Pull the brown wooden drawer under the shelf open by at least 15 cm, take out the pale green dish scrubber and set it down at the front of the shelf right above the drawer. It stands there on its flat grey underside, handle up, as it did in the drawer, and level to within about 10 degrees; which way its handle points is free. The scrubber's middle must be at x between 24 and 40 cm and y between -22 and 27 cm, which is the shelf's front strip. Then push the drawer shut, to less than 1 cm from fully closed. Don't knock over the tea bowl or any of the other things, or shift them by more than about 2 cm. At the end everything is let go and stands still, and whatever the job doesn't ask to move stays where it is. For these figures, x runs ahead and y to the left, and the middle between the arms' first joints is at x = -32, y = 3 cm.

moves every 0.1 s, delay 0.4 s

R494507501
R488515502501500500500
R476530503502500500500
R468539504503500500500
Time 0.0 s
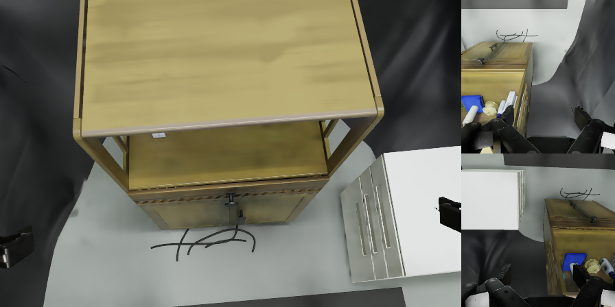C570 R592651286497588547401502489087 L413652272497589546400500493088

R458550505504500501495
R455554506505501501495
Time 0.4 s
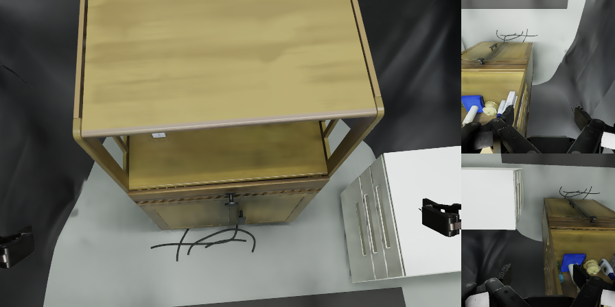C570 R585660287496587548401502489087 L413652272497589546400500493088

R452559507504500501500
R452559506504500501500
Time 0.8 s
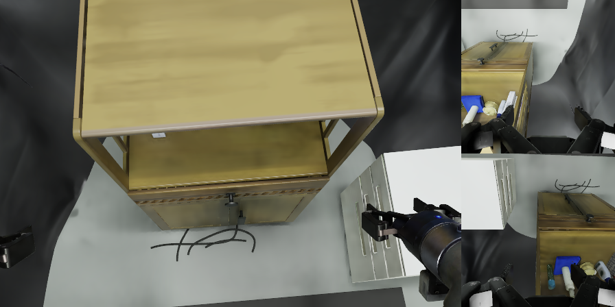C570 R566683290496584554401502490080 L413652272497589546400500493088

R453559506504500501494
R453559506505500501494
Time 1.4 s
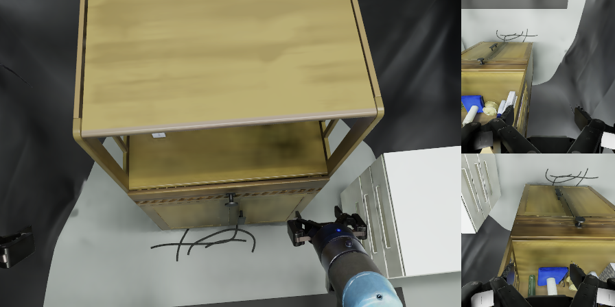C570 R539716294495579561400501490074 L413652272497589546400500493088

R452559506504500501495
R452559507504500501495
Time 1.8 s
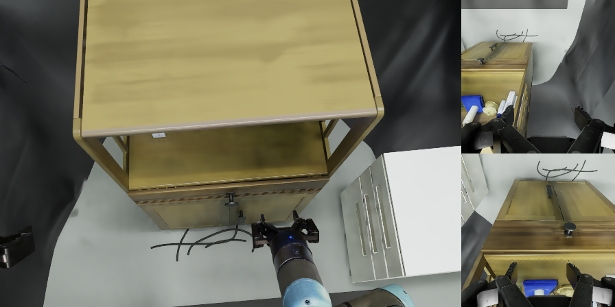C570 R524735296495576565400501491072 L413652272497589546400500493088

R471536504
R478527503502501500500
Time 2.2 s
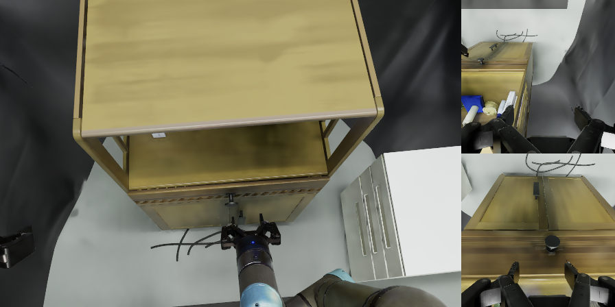C570 R507755298494572569400500491066 L413652272497589546400500493088

hold
hold
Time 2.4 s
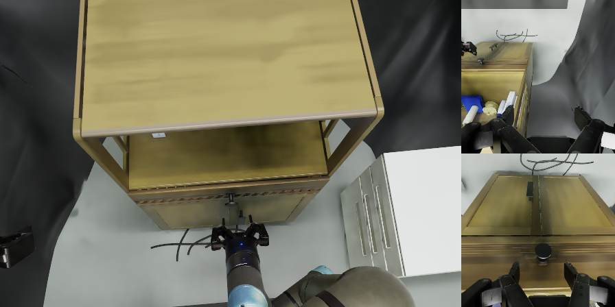C570 R503761299494571570400500491066 L413652272497589546400500493088

R500505506
R500511511
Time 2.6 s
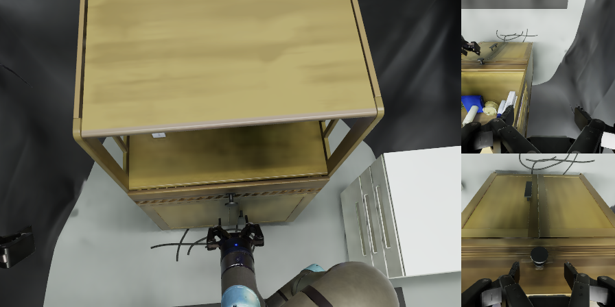C570 R502762299495571570400501492066 L413652272497589546400500493088

R500522522500499501492
R499529527500499501492
R499529528500500501487
R499524523500500500494
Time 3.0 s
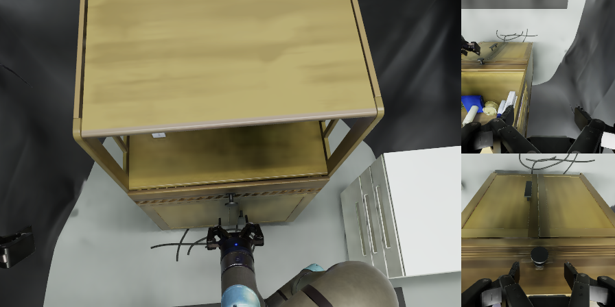C570 R502764300495571570400501492066 L413652272497589546400500493088

R499517517500500500490
R499514514500500500495
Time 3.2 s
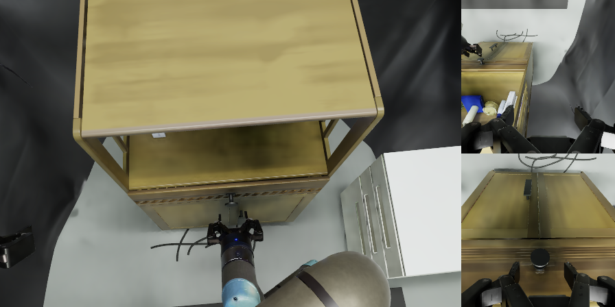C570 R501770306494571570400500491058 L413652272497589546400500493088

R499508507
R500504503
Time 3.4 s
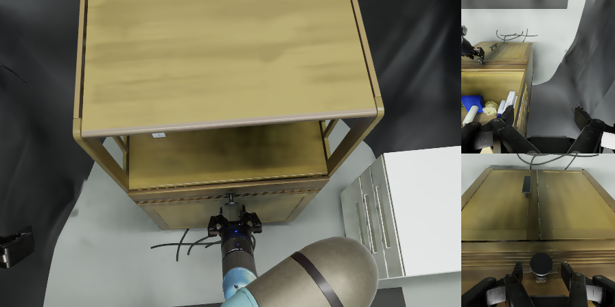C570 R501773310494571570400499492053 L413652272497589546400500493088

hold
hold
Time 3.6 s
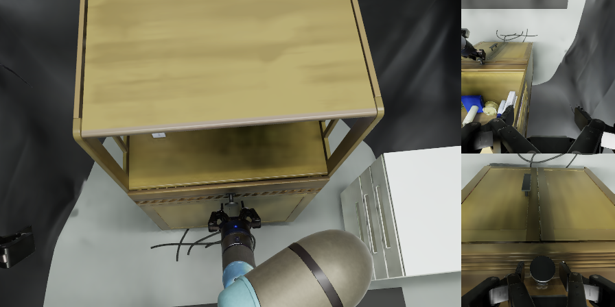C570 R501776312494571570400499492048 L413652272497589546400500493088

R500501500500500500460
R500501500500500500460
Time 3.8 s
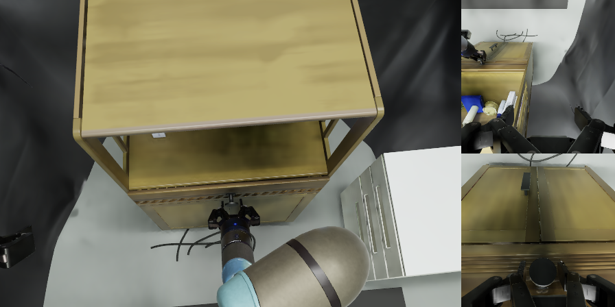C570 R501776313494571570400499492048 L413652272497589546400500493088

R500500500500500500460
R501500500500500500461
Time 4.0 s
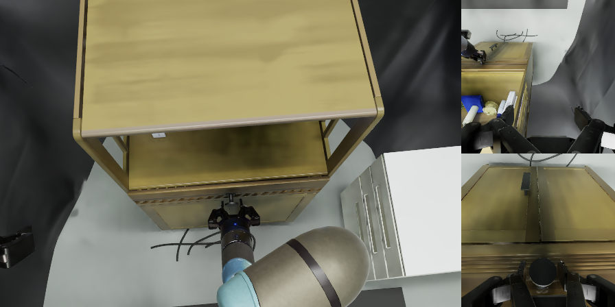C570 R501776313494571570400499492048 L413652272497589546400500493088

R501500500500500500461
R501500500500500500461
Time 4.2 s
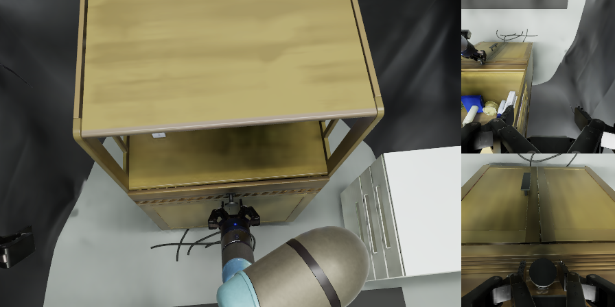C570 R501777313493571570400499492039 L413652272497589546400500493088

hold
hold
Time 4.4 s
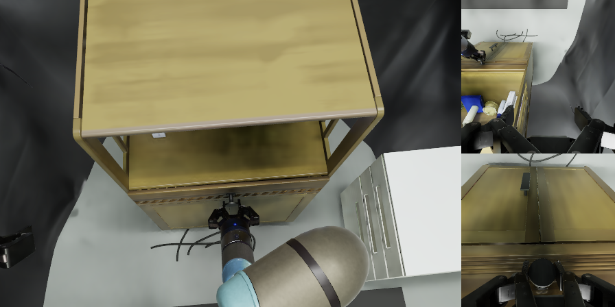C570 R501777313493571570400499492039 L413652272497589546400500493088

hold
hold
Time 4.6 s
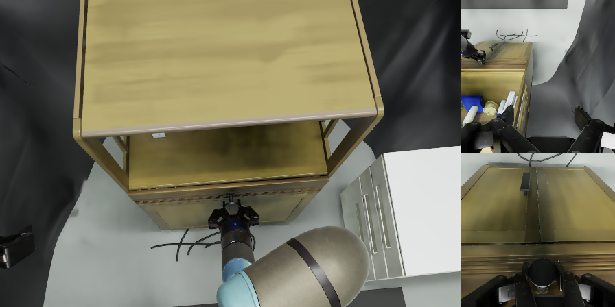C570 R501777313493571570400499491039 L413652272497589546400500493088

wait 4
R501500496
R501500492
R502501479
R503501470
R504501455
R505501449
R505501442
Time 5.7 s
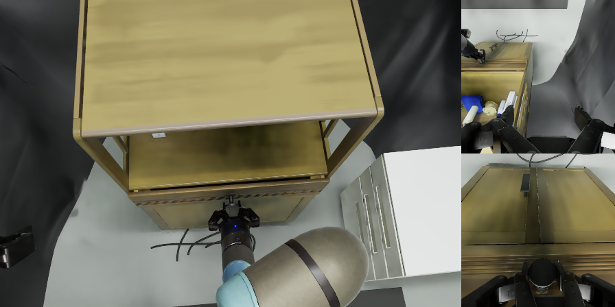C570 R501777308493571571400499491039 L413652272497589546400500493088

R505501442
R505501441
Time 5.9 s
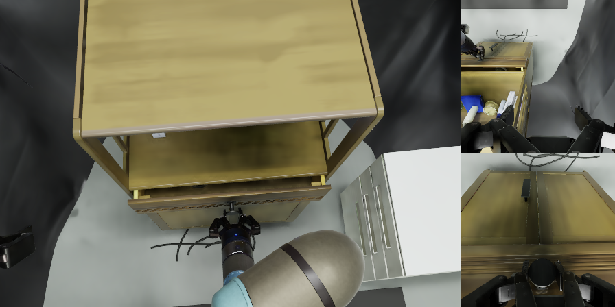C570 R502777303493570571400499491039 L413652272497589546400500493088

R505501442
R505501451
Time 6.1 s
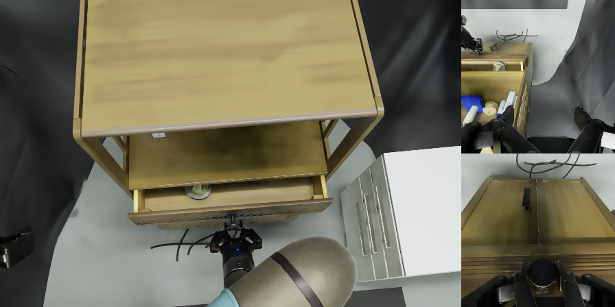C570 R502777293493570571400499491039 L413652272497589546400500493088

R504501459
R503501473
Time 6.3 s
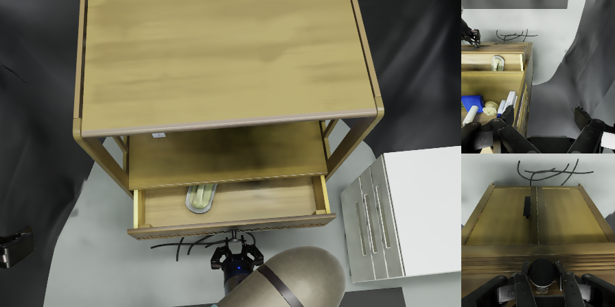C570 R503777282493570571400499491039 L413652272497589546400500493088

R503501480
R502501491
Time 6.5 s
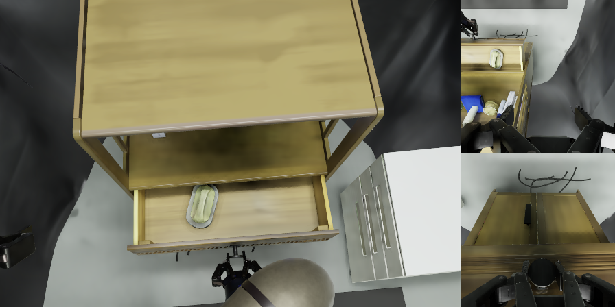C570 R504777272493570571400499491039 L413652272497589546400500493088

R501501495
hold
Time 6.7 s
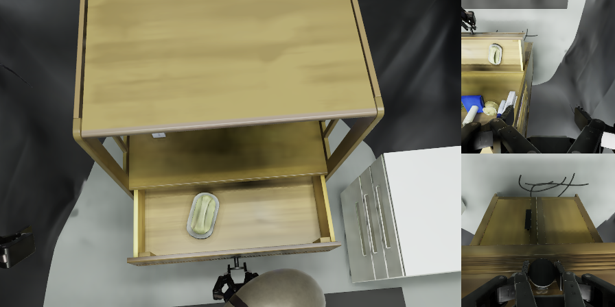C570 R505777266493570571400499491039 L413652272497589546400500493088

hold
hold
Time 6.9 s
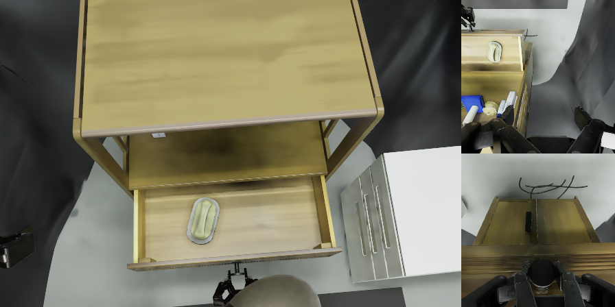C570 R505777264493570571400499491039 L413652272497589546400500493088

hold
hold
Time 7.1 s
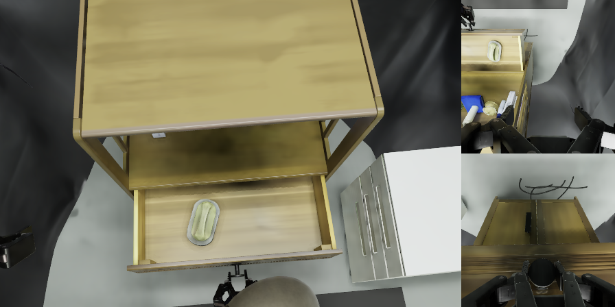C570 R505777264493570571400499491039 L413652272497589546400500493088

hold
R501501499500500499524
R501501499500500499524
R501501499500500499524
R501501499499500500518
R500493499499500500505
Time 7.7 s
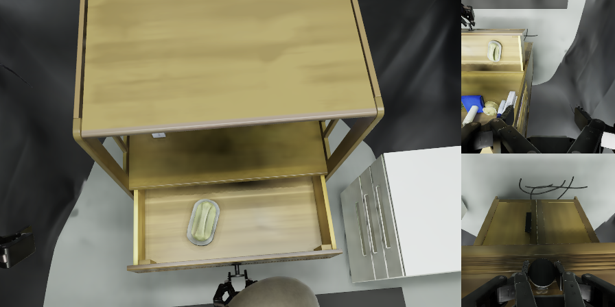C570 R505777264493570571400499491039 L413652272497589546400500493088

R500485499498500500500
R500464498496500499500
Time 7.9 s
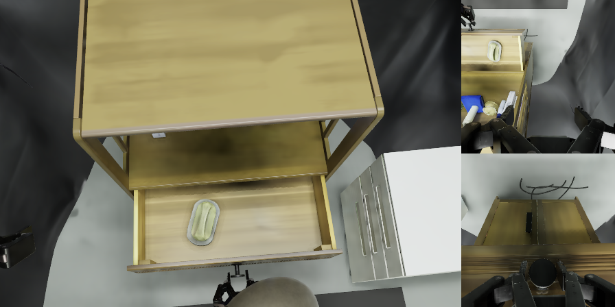C570 R505777264494570571400500492058 L413652272497589546400500493088

R500451497494500499500
R497436501492501499500
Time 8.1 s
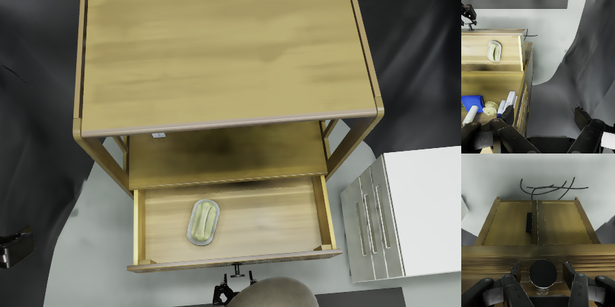C570 R505777263494571570400500491062 L413652272497589546400500493088

R495432505491502500500
R483448527491507500494
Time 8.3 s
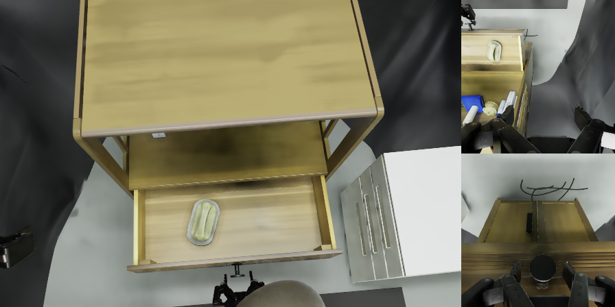C570 R505772263494573568400500491062 L413652272497589546400500493088

R472470546491511501494
R464491562491514501488
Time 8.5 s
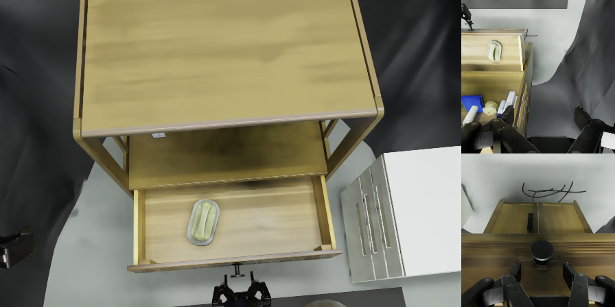C570 R505761263495576565400501491062 L413652272497589546400500493088

R465495562491513501494
R465501562491513501489
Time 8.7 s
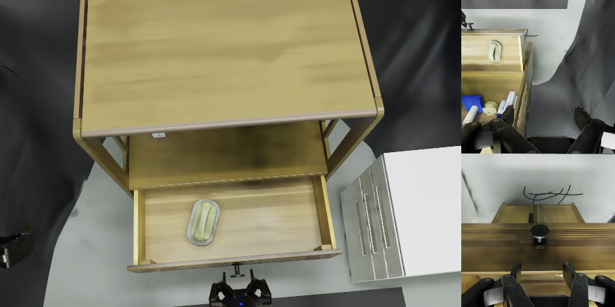C570 R503749265497580560400501494062 L413652272497589546400500493088

R465504561491513501495
R473521547493511501493
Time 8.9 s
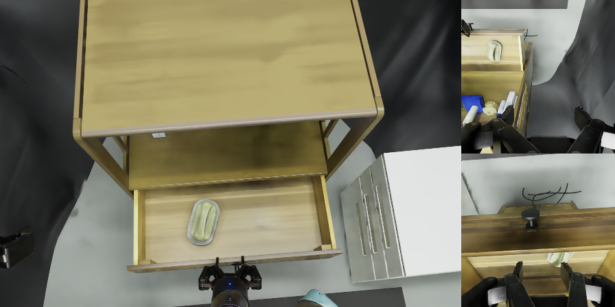C570 R497747276502584555400500503056 L413652272497589546400500493088

R481537534495508500500
R492538515497504500500
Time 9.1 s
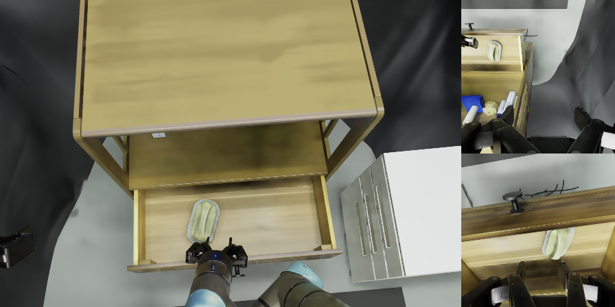C570 R490747288506587550401500511050 L413652272497589546400500493088

R496527507
R500512500
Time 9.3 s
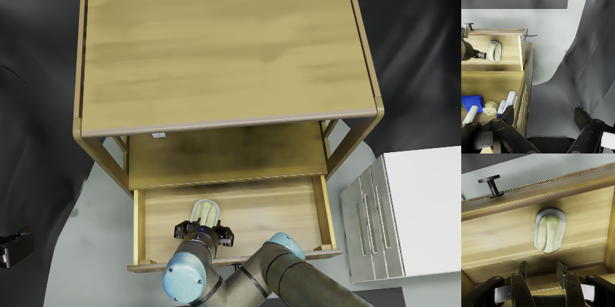C570 R484749298509589544402500519045 L413652272497589546400500493088

R500505500
hold
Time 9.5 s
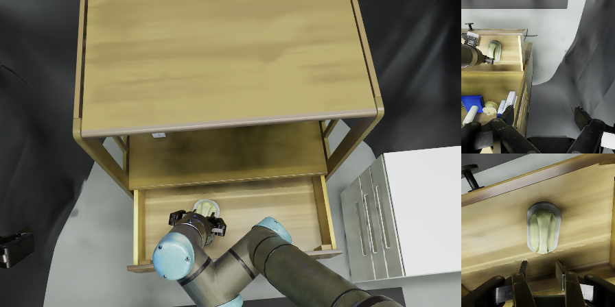C570 R482758302511590542403501522043 L413652272497589546400500493088

hold
R500505500501499500500
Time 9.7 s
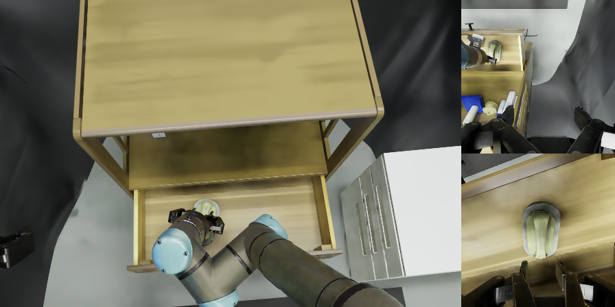C570 R482761302511590542403501522043 L413652272497589546400500493088

R500511500
R500521499501498501500
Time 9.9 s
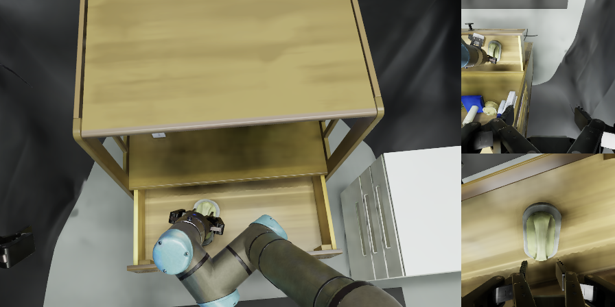C570 R482761302511590542403501522043 L413652272497589546400500493088

R499525499
R500524499
R500520500
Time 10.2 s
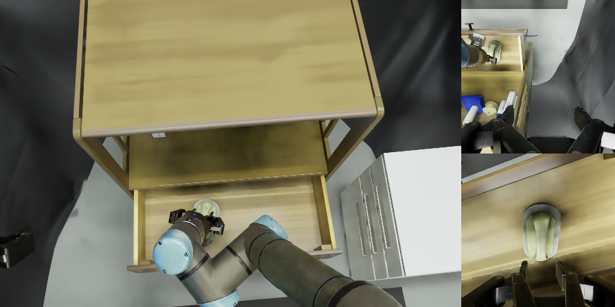C570 R482763302510590542402501522043 L413652272497589546400500493088

R500516500
R500516500
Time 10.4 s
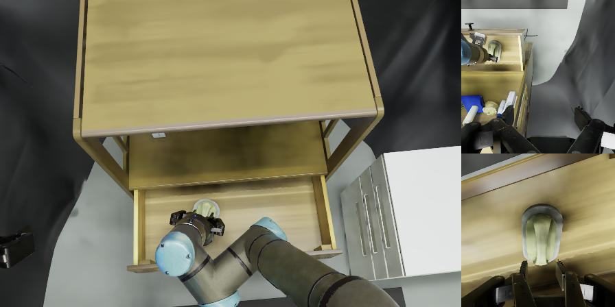C570 R482767301509590543402500521043 L413652272497589546400500493088

R500513501501499500460
R500513501501499500460
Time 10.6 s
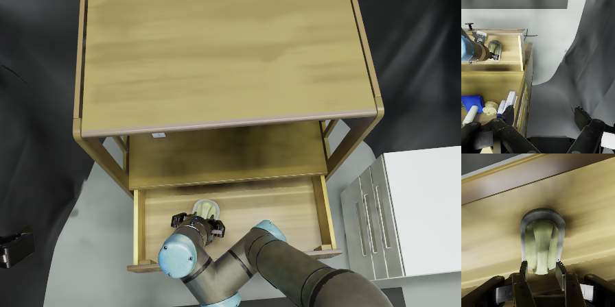C570 R482771301509590543402500521043 L413652272497589546400500493088

R499507501501500500460
R500504499500500500474
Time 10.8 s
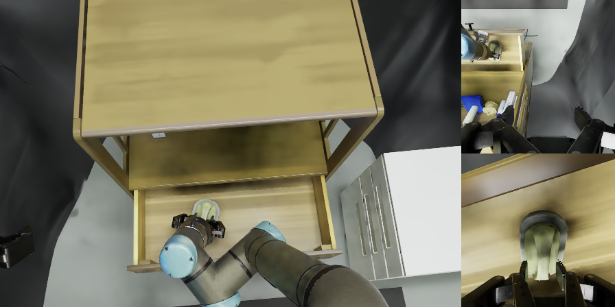C570 R482774301509590543402500521043 L413652272497589546400500493088

R500501499499500500483
R500501499499500500484
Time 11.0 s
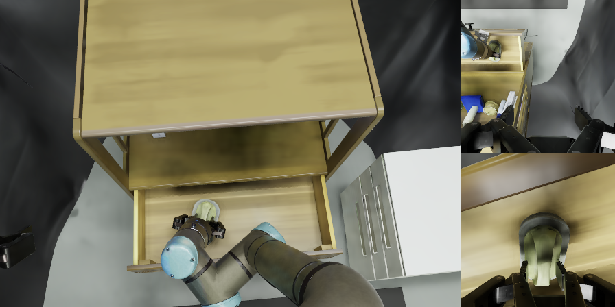C570 R482776302508590544402500520026 L413652272497589546400500493088

R500501499499500500484
hold
